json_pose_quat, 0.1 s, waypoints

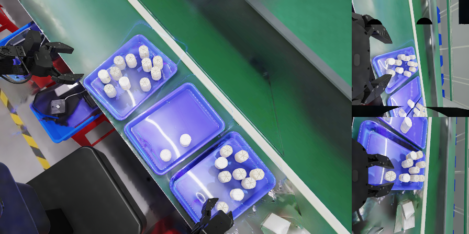R 480 -345 53, 63 11 -77, 17 -99 0, 55. L 356 365 155, 73 -13 -67, -17 -98 0, 108. Camera 374 -209 1021, 16 23 -96, 82 -58 0
{"right": {"position": [0.480, -0.345, 0.053], "rotation": [0.028, -0.937, -0.081, -0.340], "gripper": 0.055}, "left": {"position": [0.356, 0.365, 0.155], "rotation": [0.035, 0.909, -0.080, 0.407], "gripper": 0.108}}

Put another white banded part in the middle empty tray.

{"right": {"position": [0.480, -0.345, 0.059], "rotation": [0.030, -0.937, -0.079, -0.340], "gripper": 0.056}, "left": {"rotation": [0.036, 0.909, -0.080, 0.408]}}
